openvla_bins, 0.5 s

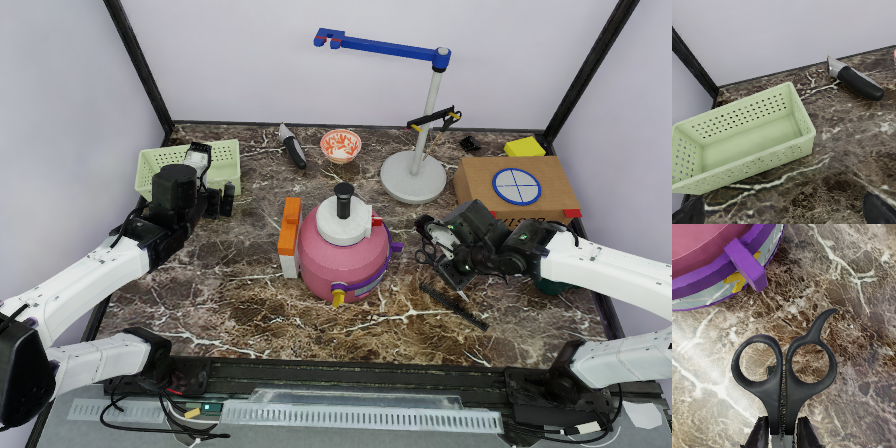R 220 90 848, -28 21 93, 73 -58 36, 16. L -277 -89 859, -1 -50 87, 97 19 13, 91. Camera 863, 0 -56 -83

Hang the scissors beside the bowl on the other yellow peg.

123 69 130 175 110 178 0 128 128 128 128 128 128 255
